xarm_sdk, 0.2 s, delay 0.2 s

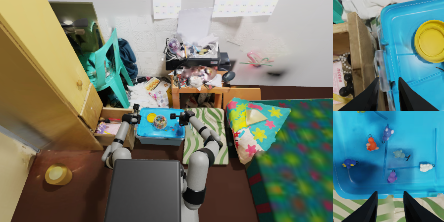R 525 -132 67, 0 18 -98, 100 -6 -1, 32. L 550 221 101, 53 -8 -84, -20 -98 -4, 24. Camera -166 -32 1327, 54 1 -84, 3 -100 0
right.set_servo_cartesian([525.3, -132.1, 67.3, -179.6, -10.1, 86.4])
right.set_gripper_position(305)
left.set_servo_cartesian([549.6, 221.4, 101.4, -177.5, -32.6, -12.7])
left.set_gripper_position(226)

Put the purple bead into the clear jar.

right.set_servo_cartesian([528.7, -131.0, 68.8, -180.4, -10.2, 87.0])
right.set_gripper_position(304)
left.set_servo_cartesian([576.3, 215.8, 74.8, -179.9, -35.1, -6.8])
left.set_gripper_position(228)
